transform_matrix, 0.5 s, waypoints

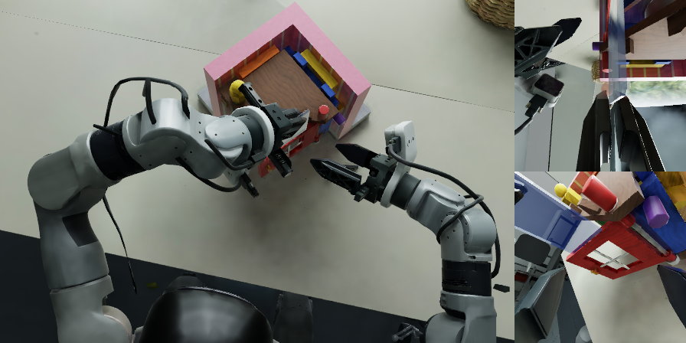R 322 -91 159, 35 90 -27, 55 -43 -72, 82. L 336 -33 247, 55 -50 -67, 68 73 1, 4. Camera 77 -32 936, 25 5 -97, 20 -98 0
right matrix: 0.757 0.552 0.350 0.322 -0.103 -0.428 0.898 -0.091 0.646 -0.715 -0.267 0.159; gripper: 0.082
left matrix: -0.481 0.683 0.549 0.336 0.461 0.730 -0.504 -0.033 -0.746 0.010 -0.666 0.247; gripper: 0.004

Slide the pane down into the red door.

right gripper: 0.083
left matrix: -0.477 0.681 0.556 0.337 0.457 0.732 -0.505 -0.033 -0.751 0.013 -0.661 0.234; gripper: 0.000
